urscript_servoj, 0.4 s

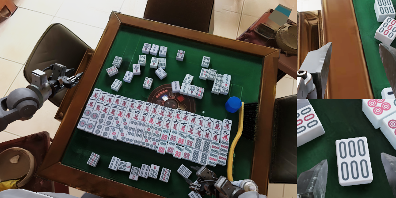R joints 28 -23 -84 127 39 -15 -46, 273 -269 34, 26 57 -78, 91 -42 0, 51. L joints -21 -8 66 -121 -96 18 -29, 549 300 131, 81 -14 -57, -17 -99 0, 44. Camera 148 -132 992, 38 10 -92, 26 -96 0
servoj([0.4956, -0.4047, -1.4583, 2.2089, 0.6746, -0.2559, -0.7989]) # right
rq_move(107) # right
servoj([-0.3725, -0.1336, 1.1466, -2.1136, -1.6741, 0.3180, -0.5127]) # left
rq_move(128) # left

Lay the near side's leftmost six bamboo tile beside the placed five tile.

servoj([0.4916, -0.3495, -1.5082, 2.2062, 0.6783, -0.2600, -0.7251]) # right
rq_move(106) # right
rq_move(126) # left
